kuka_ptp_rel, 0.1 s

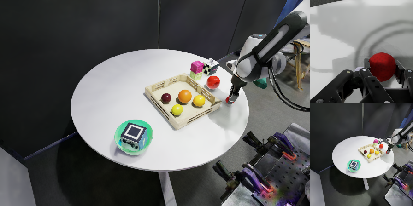R joints -32 34 6 -129 -10 163 -48, 470 -224 23, 0 0 -100, -51 86 0, 42. Camera 217 494 622, 56 -44 -70, -61 -79 1

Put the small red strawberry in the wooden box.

PTP_REL {A1 -0.23, A2 -1.02, A3 0.57, A4 0.00, A5 -0.09, A6 -1.08, A7 -0.68}
GRIP(2.0)
